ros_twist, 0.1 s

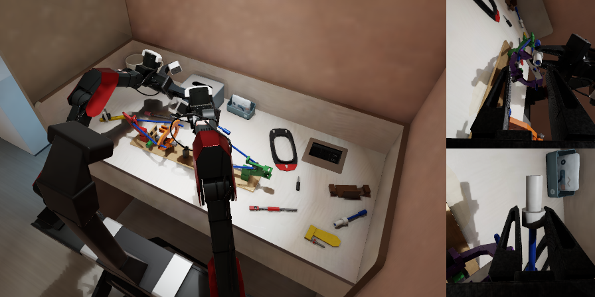R 433 7 150, 66 33 -67, 74 -13 66, 19. L 488 139 165, 9 -99 -12, -45 -15 88, 30. Camera -192 -428 854, 57 35 -74, 52 -85 0

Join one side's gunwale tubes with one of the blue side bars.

right_twist: {linear: {x: -0.028, y: 0.081, z: -0.027}, angular: {x: -0.11, y: -0.11, z: 0.30}}
right_gripper: {position: 0.000}
left_twist: {linear: {x: 0.000, y: 0.000, z: 0.000}, angular: {x: 0.00, y: 0.00, z: 0.00}}
left_gripper: {position: 0.030}
